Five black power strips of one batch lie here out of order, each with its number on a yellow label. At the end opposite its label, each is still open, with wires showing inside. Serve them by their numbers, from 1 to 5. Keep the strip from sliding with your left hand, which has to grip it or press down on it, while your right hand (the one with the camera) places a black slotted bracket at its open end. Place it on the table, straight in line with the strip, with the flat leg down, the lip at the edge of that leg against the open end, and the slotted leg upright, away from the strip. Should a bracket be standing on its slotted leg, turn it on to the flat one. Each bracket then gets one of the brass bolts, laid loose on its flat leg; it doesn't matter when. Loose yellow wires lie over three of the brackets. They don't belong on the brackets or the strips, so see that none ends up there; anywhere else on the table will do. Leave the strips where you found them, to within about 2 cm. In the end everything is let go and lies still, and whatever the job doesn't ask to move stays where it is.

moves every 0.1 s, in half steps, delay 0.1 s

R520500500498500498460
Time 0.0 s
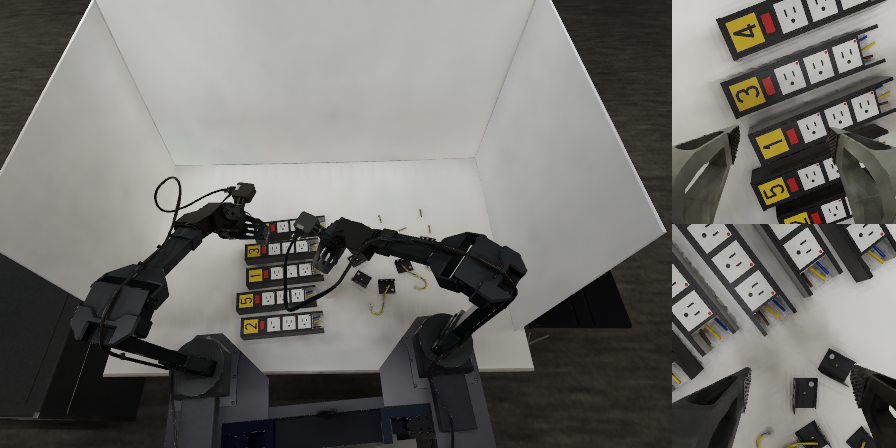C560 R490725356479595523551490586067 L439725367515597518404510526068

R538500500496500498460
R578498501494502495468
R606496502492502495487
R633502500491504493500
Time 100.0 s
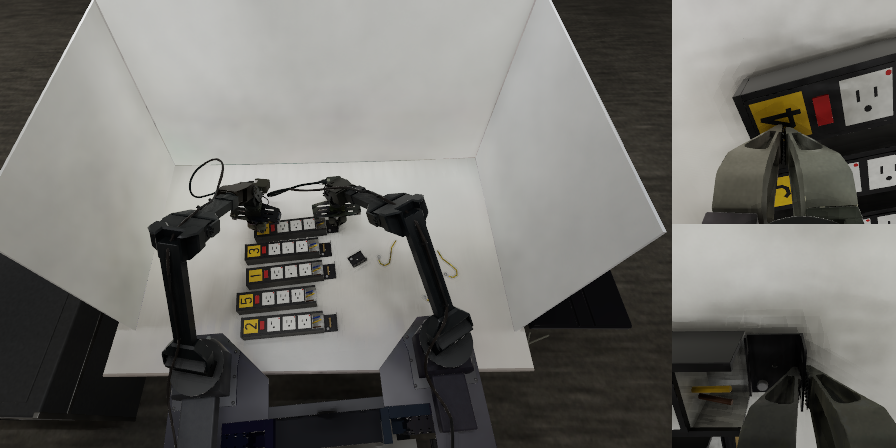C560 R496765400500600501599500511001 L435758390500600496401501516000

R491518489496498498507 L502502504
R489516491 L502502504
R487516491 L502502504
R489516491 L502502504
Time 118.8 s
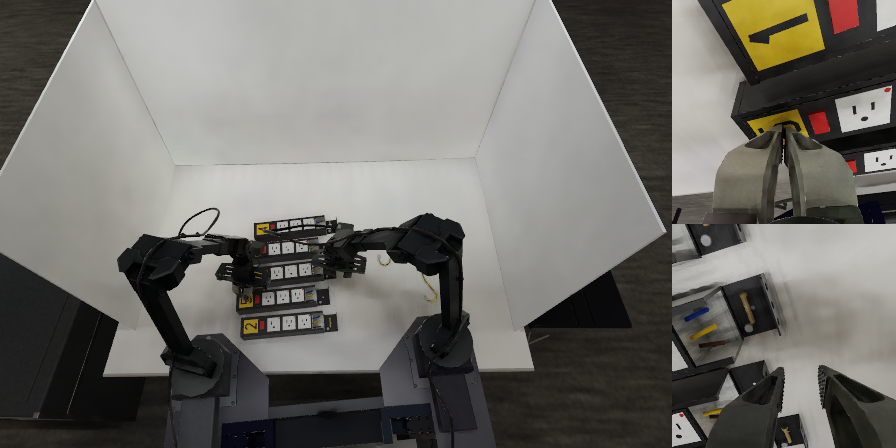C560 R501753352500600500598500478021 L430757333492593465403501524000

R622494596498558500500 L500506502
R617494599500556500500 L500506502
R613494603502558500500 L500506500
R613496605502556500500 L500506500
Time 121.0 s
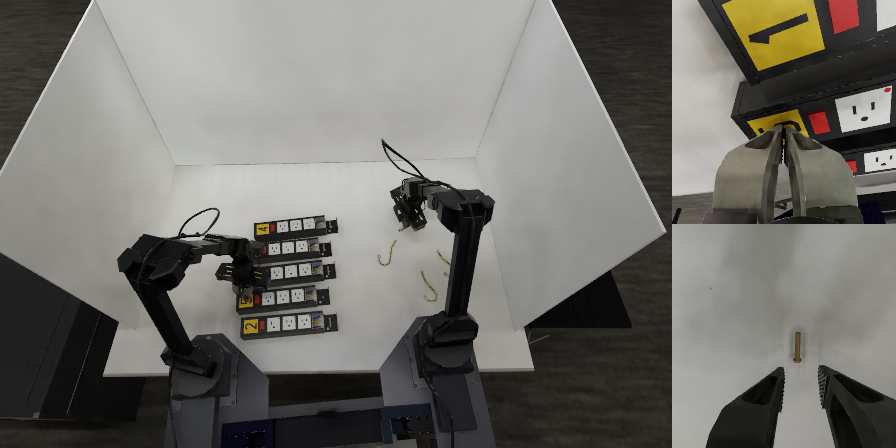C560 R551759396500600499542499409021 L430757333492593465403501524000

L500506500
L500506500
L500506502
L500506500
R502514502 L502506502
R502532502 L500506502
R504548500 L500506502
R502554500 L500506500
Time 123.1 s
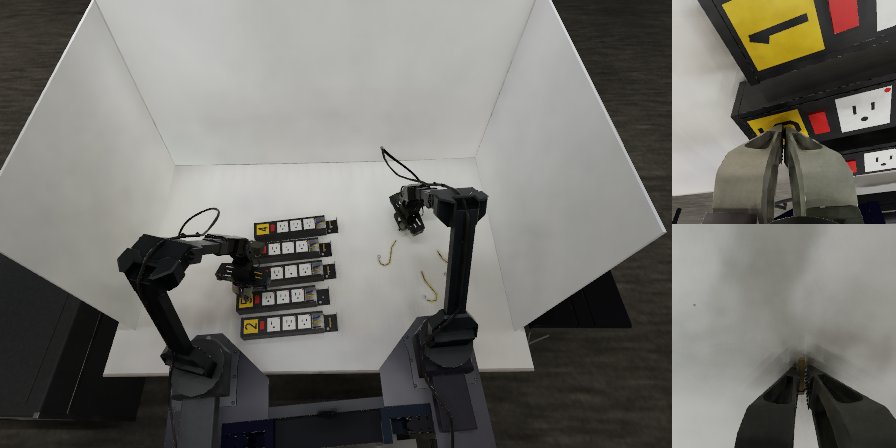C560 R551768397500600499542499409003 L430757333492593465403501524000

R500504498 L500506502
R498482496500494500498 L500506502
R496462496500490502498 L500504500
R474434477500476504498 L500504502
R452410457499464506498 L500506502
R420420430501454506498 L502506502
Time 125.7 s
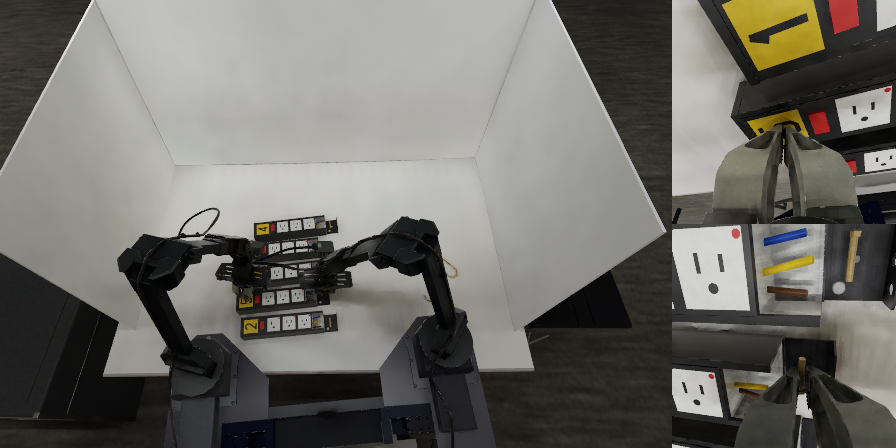C560 R484763340481598499598519508003 L430757333492593465403501524000

R501504492 L500506502
R501504492 L500506500
R501502494 L500506502
R501500492 L500506502
R503502492 L500506502
R502502496 L500506502
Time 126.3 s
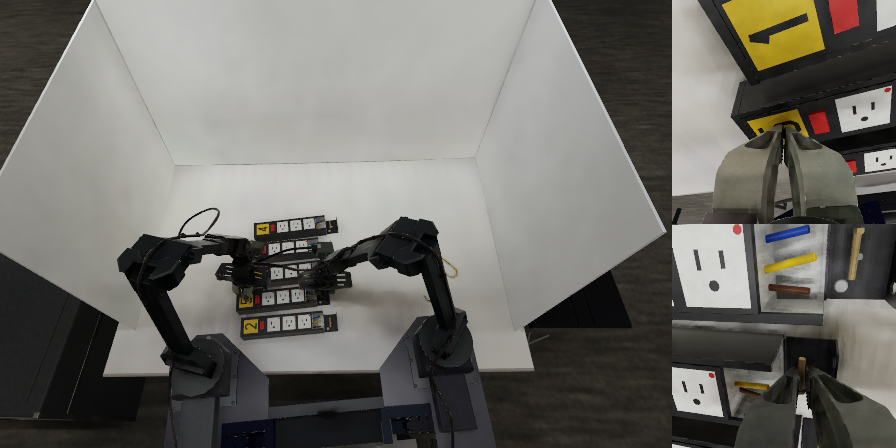C560 R483763340481598498598519509003 L430757333492593465403501524000

L502506502
L500506500
R504502498 L500506500
R504502496 L500504502
L500506502
R502516498 L500506502
R502530498 L500506502
R502524498 L500506500
R500512500 L500506500
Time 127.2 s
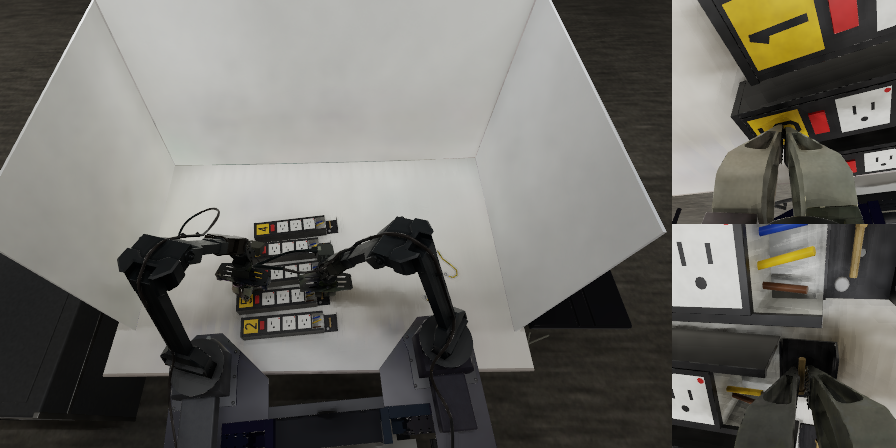C560 R484766339482598498598518509003 L430757333492593465403501524000

R502504500 L500506502
L500506500
L500506502
L502506502
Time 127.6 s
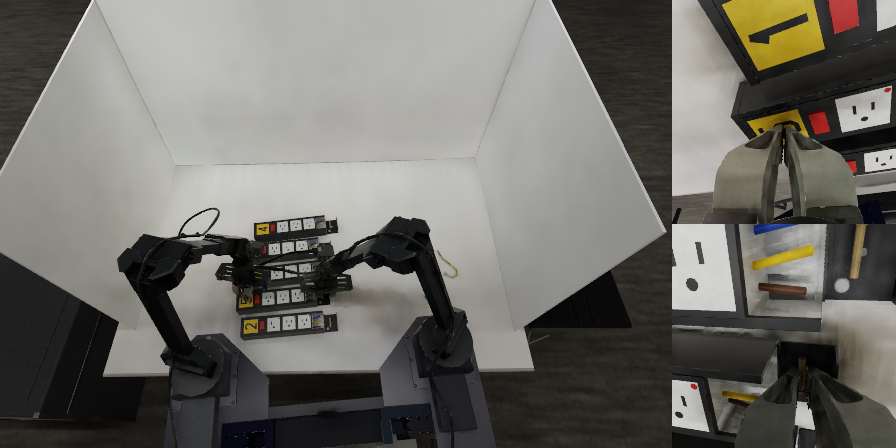C560 R484767339482598498598518509003 L430757333492593465403501524000

R500500502500500500514 L502506502
R500500500500500500506 L500506502
R498480504502500500500 L500506500
R493458507504498502500 L502506502
R511414513504496500500 L500484502
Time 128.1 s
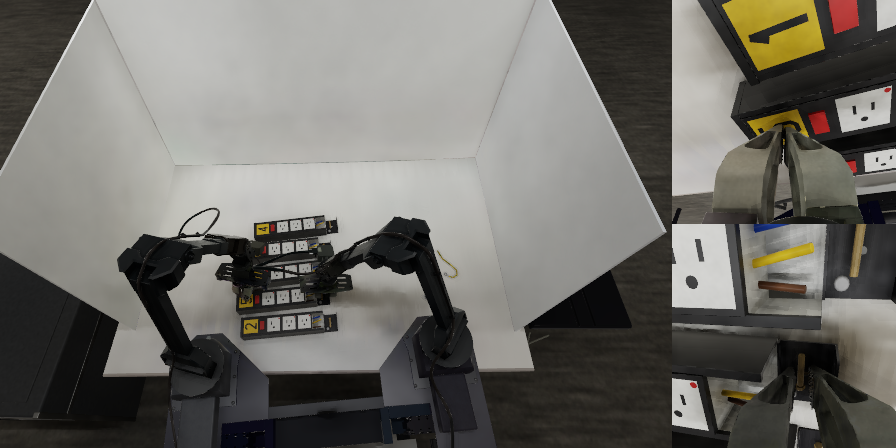C560 R484766339482598498598518510007 L430757333492593465403501524000

R533380515504492496500 L500464502
R576376521505490490540 L497420512512496497500
R610388530503490488540 L496384526524490496500
R639414535503492486540 L489378557533486495500
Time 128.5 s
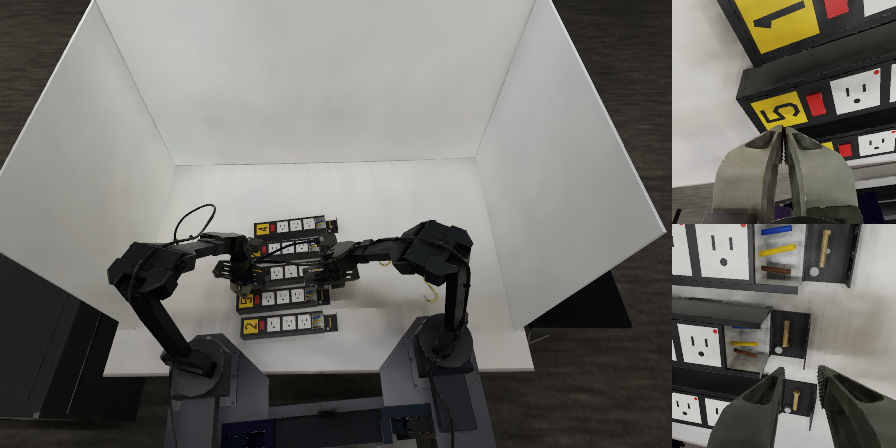C560 R491749340486599498598514517030 L430749333493595468403501524000

R651434536501492486527 L479386578533484495500
R653452536503492486515 L474414602530484497540
R649466534503492488505 L473434614530484497540
R634478531501494490500 L476456606526486496540
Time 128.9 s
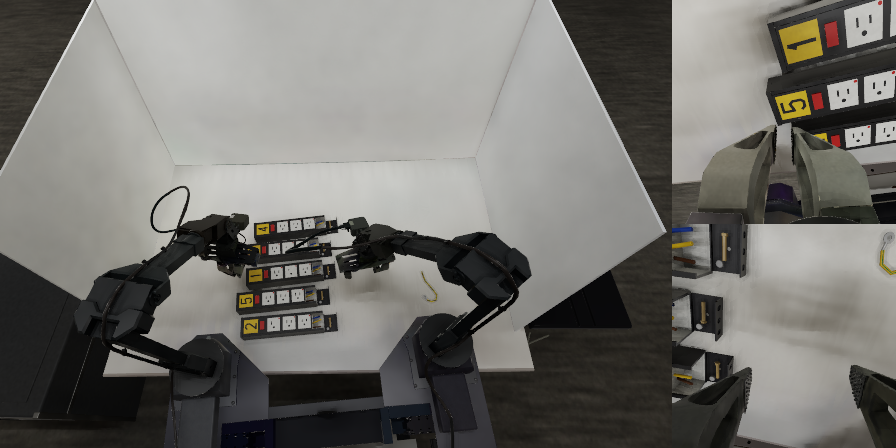C560 R517738346494600499597506525066 L427733345497599483401500516021

R620486527501494492500 L477470598522488496537
R594492521501496492500 L480480585518492496524
R577494517501498494500 L483484573516494496510
R553496513 L489488555514496497500
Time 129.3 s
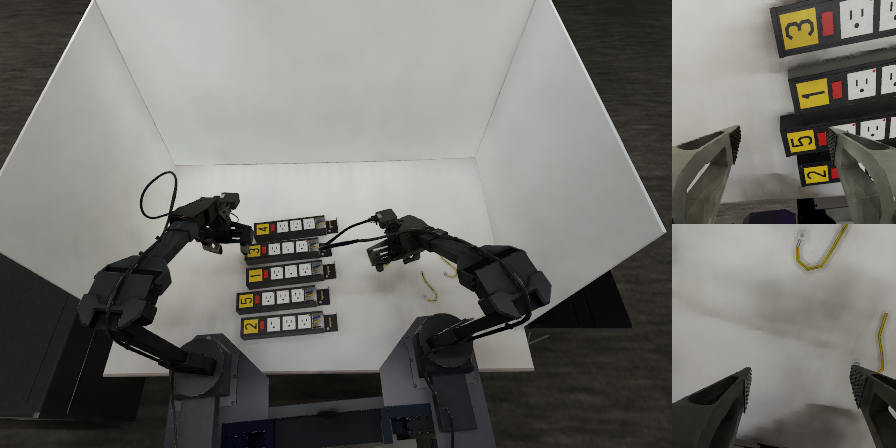C560 R536736350498600499596502530067 L424729359500600494400500509067

R537496509500502498500 L492488543510496497500
R520498506 L493488531508498499500
R510498505 L494488524506498499500
R504498502 L494488520506500501500
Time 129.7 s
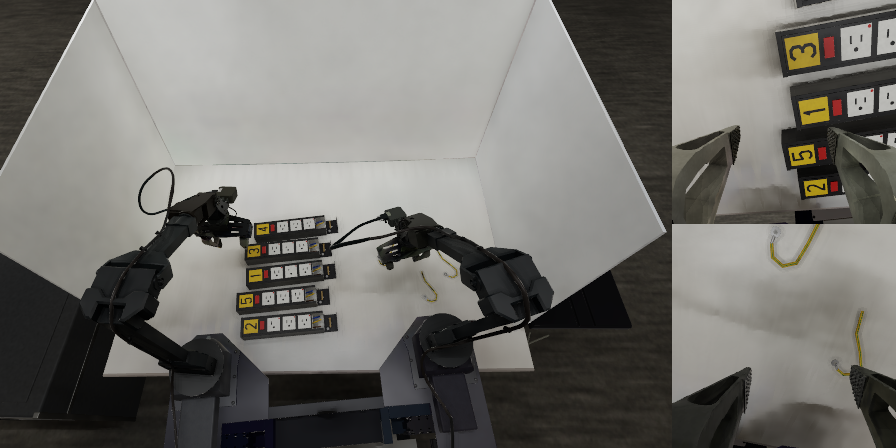C560 R542736351500600499595501530067 L423729363501600497400501507067

R504498500 L494488518506498501500
R504498502 L494488520506500501500
R502498502 L494488520506500499500
L497490514
L497496508
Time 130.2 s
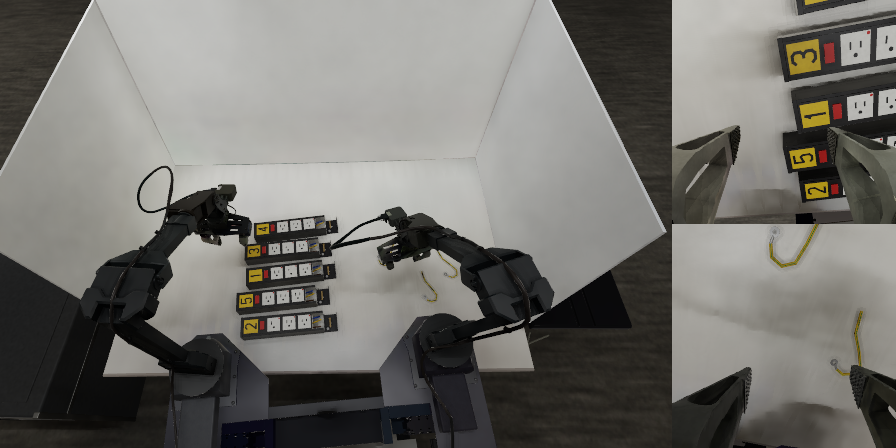C560 R542736351500600499595501530067 L422728364501600498400501507067

L500496504
hold
hold
hold
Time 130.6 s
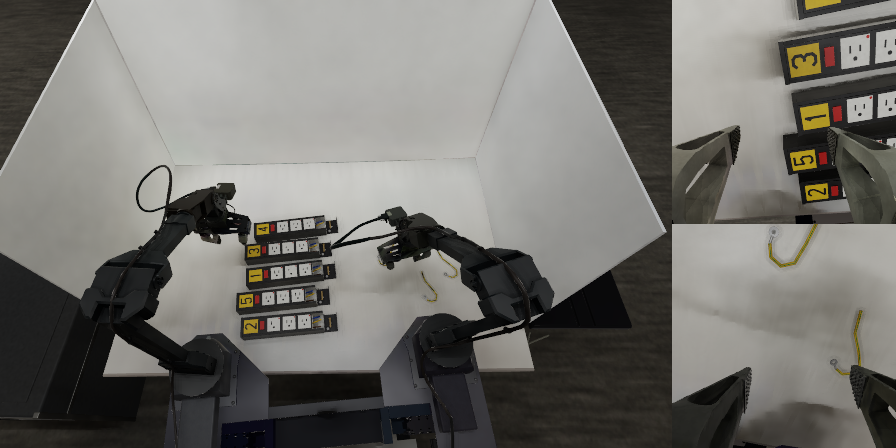C560 R542736351500600499595501530067 L422728365501600499400501507067

hold
hold
hold
hold
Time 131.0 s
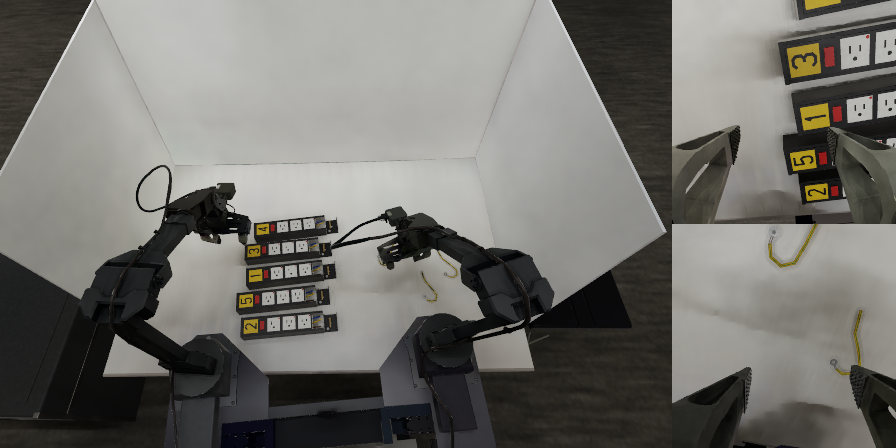C560 R542736351500600499595501530067 L422728365502600499400502507067

hold
hold
hold
hold
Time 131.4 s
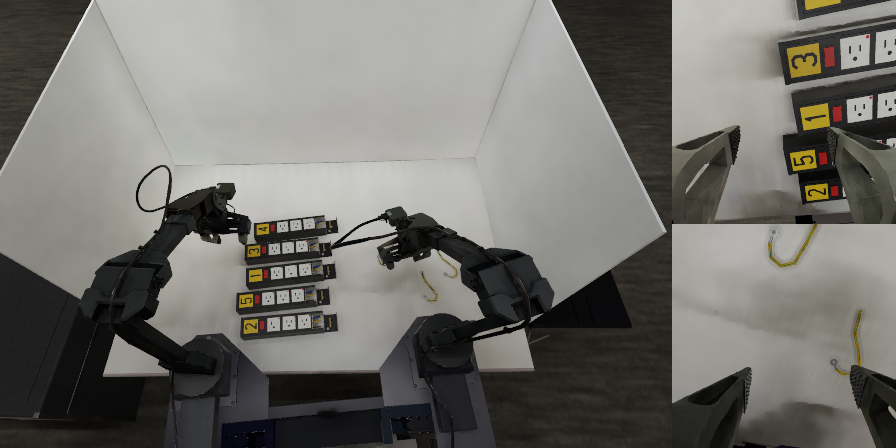C560 R542736351500600499595501530067 L422728365502600499400502507067

hold
hold
hold
hold
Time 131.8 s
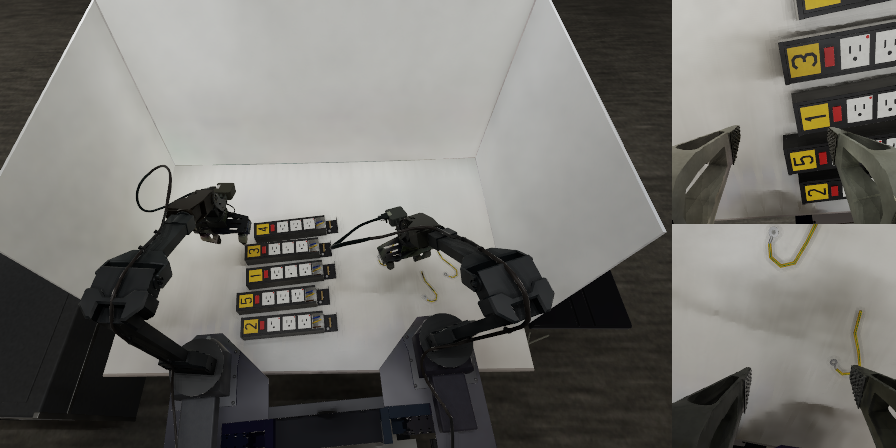C560 R542736351500600499596501530067 L422728365502600499400502507067

done
